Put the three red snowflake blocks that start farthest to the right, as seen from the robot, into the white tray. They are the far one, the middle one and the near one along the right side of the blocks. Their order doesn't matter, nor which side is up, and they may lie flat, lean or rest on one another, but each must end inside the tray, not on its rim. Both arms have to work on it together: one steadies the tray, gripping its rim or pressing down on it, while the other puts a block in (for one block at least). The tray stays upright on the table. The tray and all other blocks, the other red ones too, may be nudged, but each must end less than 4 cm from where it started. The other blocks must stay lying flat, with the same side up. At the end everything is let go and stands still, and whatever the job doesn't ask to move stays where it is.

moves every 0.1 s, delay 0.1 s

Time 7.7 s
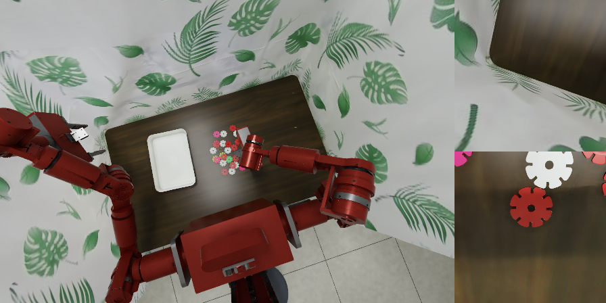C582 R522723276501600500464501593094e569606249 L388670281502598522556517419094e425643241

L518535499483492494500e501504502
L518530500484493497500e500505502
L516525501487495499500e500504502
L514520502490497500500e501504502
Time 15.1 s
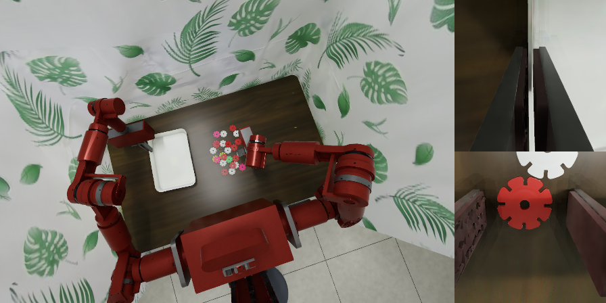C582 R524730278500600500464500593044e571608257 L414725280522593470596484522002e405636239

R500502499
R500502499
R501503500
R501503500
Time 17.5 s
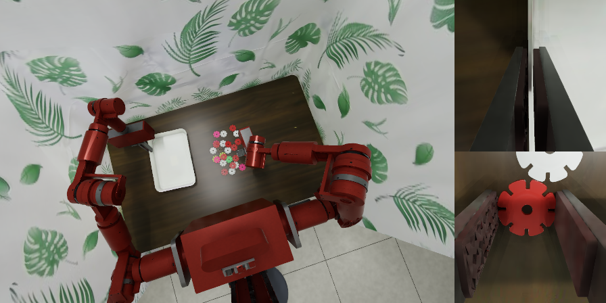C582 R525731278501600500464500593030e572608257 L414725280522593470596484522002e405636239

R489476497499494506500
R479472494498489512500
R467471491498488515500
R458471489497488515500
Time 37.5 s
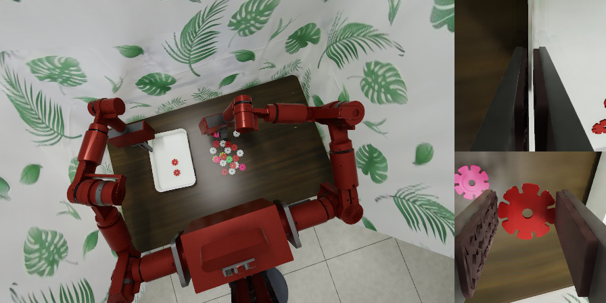C582 R483709297465593493414465464030e576645295 L414725280522593470596484522002e405636239

R415514475510485514500e449523489
R400515460512481518500e440529482
R409510452510481517500e446528478
R441505462506487511500e464519482
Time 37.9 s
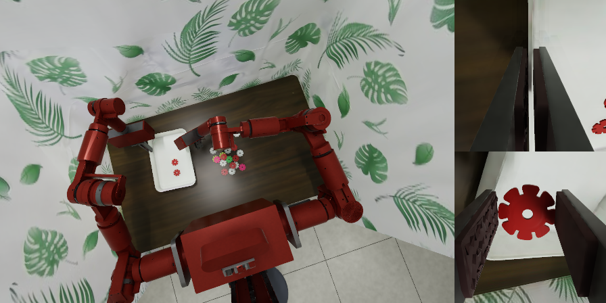C582 R445714283445583496436455438030e558653291 L414725280522593470596484522002e405636239

R477502483503495505500e485508492
R495500496
hold
hold
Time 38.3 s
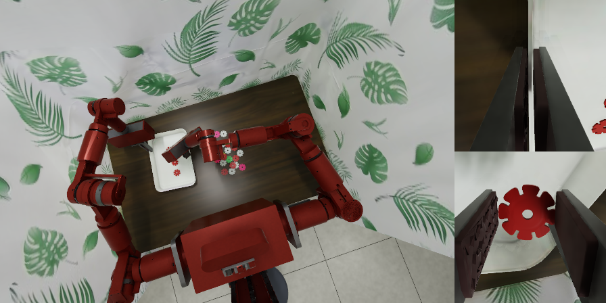C582 R439715278441581495442454433030e551657287 L414725280522593470596484522002e405636239

hold
R499506500
R498512499499501499500
R498515499
R497514499
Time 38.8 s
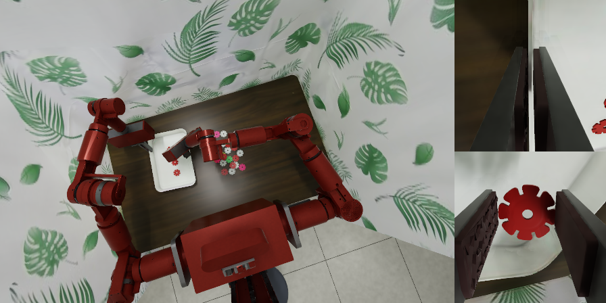C582 R438718278442581495441454434030e550659288 L414725280522593470596484522002e405636239

R498511500
R498511500
R498513500
R498511499
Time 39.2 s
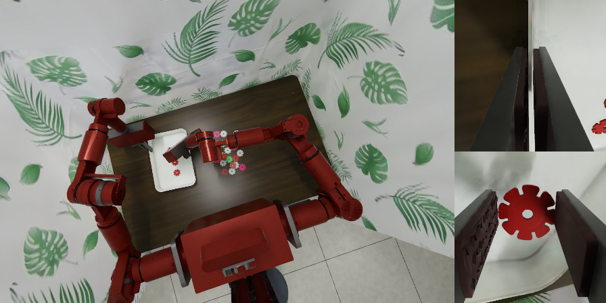C582 R438723278442581495441454434030e550661288 L414725280522593470596484522002e405636239

R499505500500500500514
R500501500500500500512
R500500500500500500505
hold
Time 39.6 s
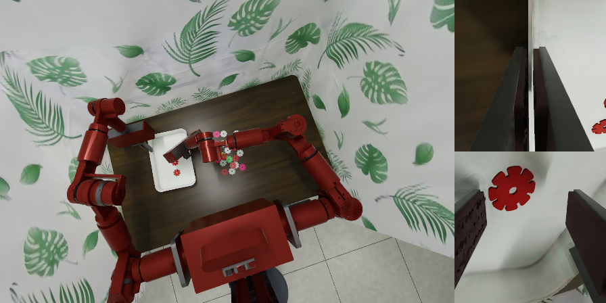C582 R437725278442581495440454434043e549663288 L414725280522593470596484522002e405636239

hold
hold
R500491500
R500483500
R510473503e509491505
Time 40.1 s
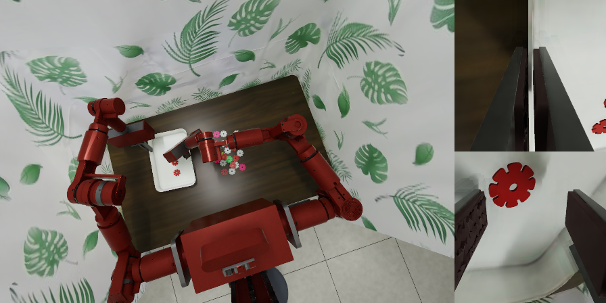C582 R437723279442581495440454435043e550662288 L414725280522593470596484522002e405636239

R520467507e518487510
R532465513
R540465514
R544465516500500500540
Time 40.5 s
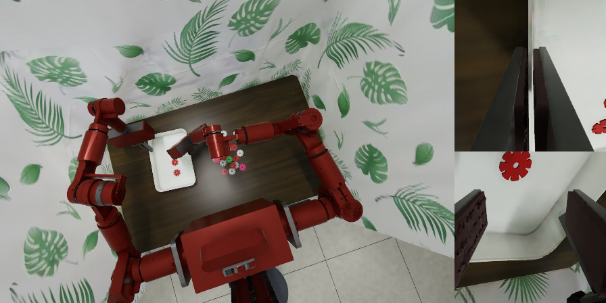C582 R449708282442581495441454434043e560655292 L414725280522593470596484522002e405636239

R544464516500500500540
R525479510500501500536
R506494503500501500516
hold
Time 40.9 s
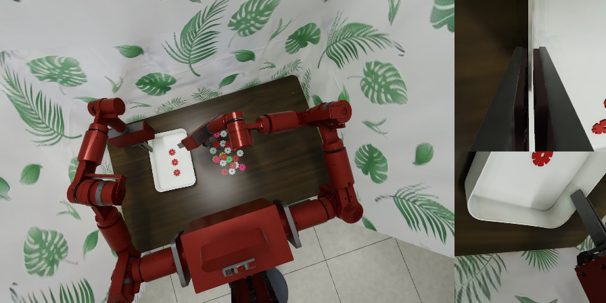C582 R461698287442581496440454435093e571649296 L414725280522593470596484522002e405636239

hold
hold
L500500500500500500514
L500500500500500500513
L500500500500500500506
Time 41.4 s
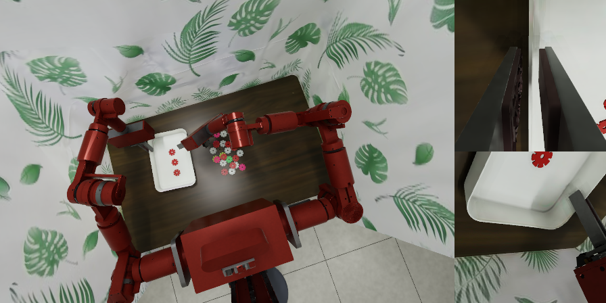C582 R461698287442581496440454435093e571649296 L414725280522593470596484522012e405636239

hold
hold
hold
L499490501500500500540
L499480502500500500540
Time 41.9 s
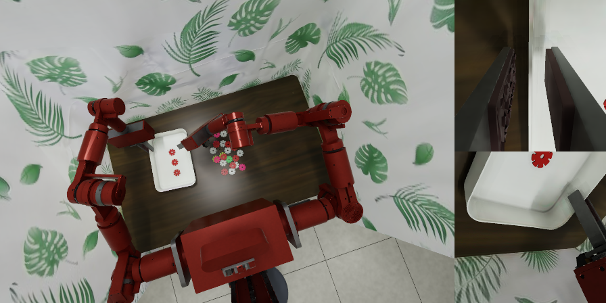C582 R461698287442581496440454435093e571649296 L414725280522593470596484522030e405636239

L499476502500500500540
L499476502500500500540
L499477502500500500529
L499477501500500500511e492499498
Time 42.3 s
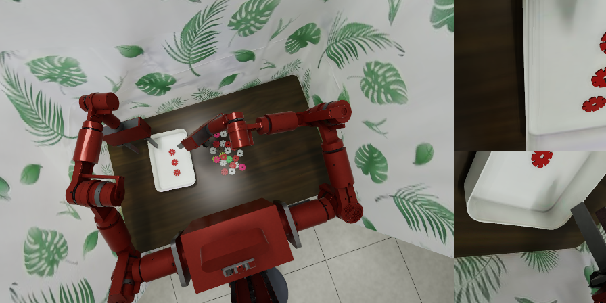C582 R461698287442581496440454435093e571649296 L413716281522593470596484522088e405635238

L499486500e492499498
L499496500
hold
hold
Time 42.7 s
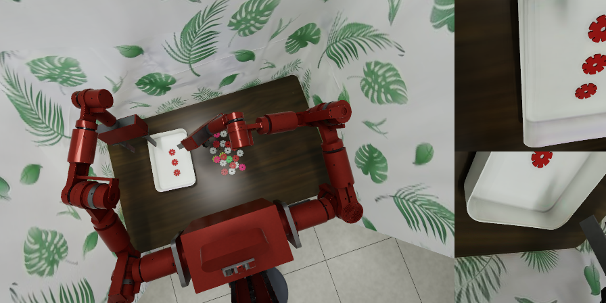C582 R461698287442581496440454435093e571649296 L413711282523593470596484522094e403635238

hold
hold
hold
hold
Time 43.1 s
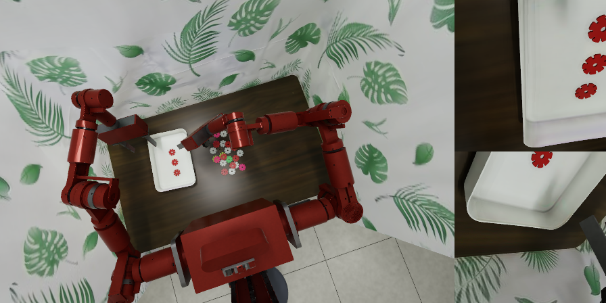C582 R461698287442581496440454435093e571649296 L413711282523593470596484522094e403635238

hold
hold
hold
hold
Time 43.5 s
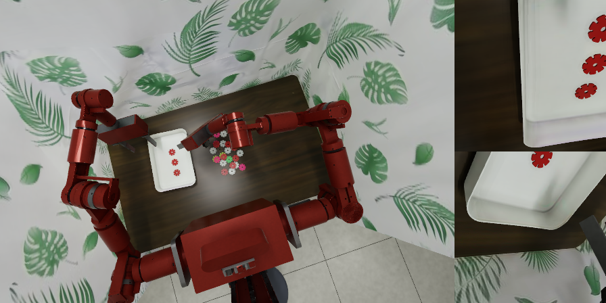C582 R461698287442581496440454435093e571649296 L413711282523593470596484522094e403635238

hold
hold
hold
hold
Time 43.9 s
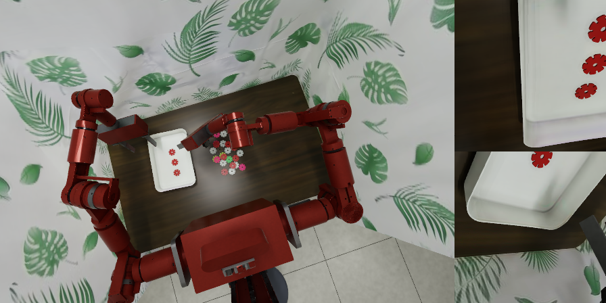C582 R461698287442581496440454435093e571649296 L413711282523593470596484522094e403635238

done
